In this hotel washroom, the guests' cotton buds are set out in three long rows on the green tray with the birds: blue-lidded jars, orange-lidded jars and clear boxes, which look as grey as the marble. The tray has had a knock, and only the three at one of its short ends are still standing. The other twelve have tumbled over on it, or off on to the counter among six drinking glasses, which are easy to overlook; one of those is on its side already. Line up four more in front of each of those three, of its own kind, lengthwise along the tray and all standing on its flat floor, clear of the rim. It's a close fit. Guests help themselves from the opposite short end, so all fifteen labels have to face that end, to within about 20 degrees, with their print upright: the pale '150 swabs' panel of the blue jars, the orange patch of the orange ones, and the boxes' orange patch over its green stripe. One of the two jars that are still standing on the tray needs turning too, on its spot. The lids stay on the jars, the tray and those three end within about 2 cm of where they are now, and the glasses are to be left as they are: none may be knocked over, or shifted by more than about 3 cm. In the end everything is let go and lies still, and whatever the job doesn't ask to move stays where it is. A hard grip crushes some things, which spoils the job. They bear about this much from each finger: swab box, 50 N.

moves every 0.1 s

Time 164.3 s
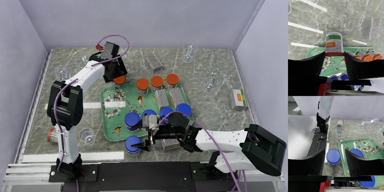C559 R488697326401512498497494600072 L468714413509583554590470531066

R529491506500495487500 L503458491493486487490
R534503501499493484500 L502464488491486486490
R543508501499492482500 L502465487488484485490
R547502500500492484500 L502467487486483484490
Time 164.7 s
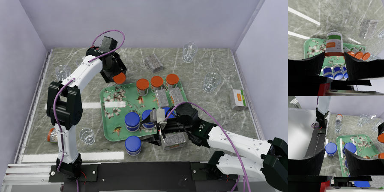C559 R498694330403523496494492599072 L468708409512589545581465547066

R548502496500490485500 L503470486485482484490
R548507493499490485500 L504472484484482484490
R549513491498490485500 L505473483483482485490
R549515489497490486500 L506473484483482485490
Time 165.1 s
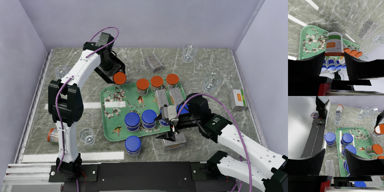C559 R512695332407535494490489599072 L469705405517594530566467567066

R544517488496490488500 L506476485483483485490
R540517487494490490500 L506479484482483485490
R532518485494490492500 L506483486482483484490
R528517486493491493500 L507485488482483484490
